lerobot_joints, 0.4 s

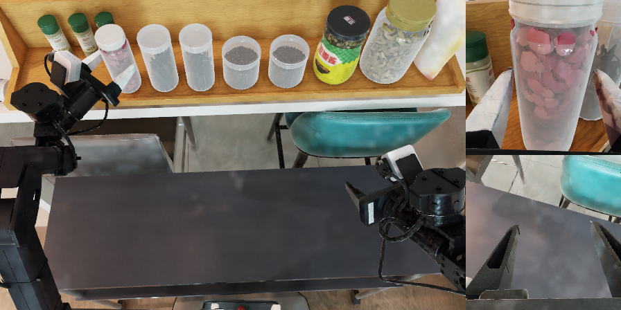R joints 22 75 -49 12 1 1, 278 -215 135, 75 32 -58, 39 -92 -1, 68. L joints 4 126 -62 -69 -39 -6, 524 258 166, 80 -59 11, -59 -80 1, 68. Camera 6 15 776, 45 1 -89, 2 -100 -1
{"right_j1.pos": 21.6, "right_j2.pos": 74.8, "right_j3.pos": -49.1, "right_j4.pos": 11.7, "right_j5.pos": 1.2, "right_j6.pos": 0.7, "right_grip.pos": 68, "left_j1.pos": 4.1, "left_j2.pos": 126.5, "left_j3.pos": -61.7, "left_j4.pos": -69.2, "left_j5.pos": -39.2, "left_j6.pos": -6.5, "left_grip.pos": 68}

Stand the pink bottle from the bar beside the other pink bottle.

{"right_j1.pos": 21.6, "right_j2.pos": 74.8, "right_j3.pos": -49.1, "right_j4.pos": 11.7, "right_j5.pos": 1.2, "right_j6.pos": 0.7, "right_grip.pos": 68, "left_j1.pos": 7.7, "left_j2.pos": 123.2, "left_j3.pos": -52.8, "left_j4.pos": -74.6, "left_j5.pos": -42.8, "left_j6.pos": -7.1, "left_grip.pos": 69}
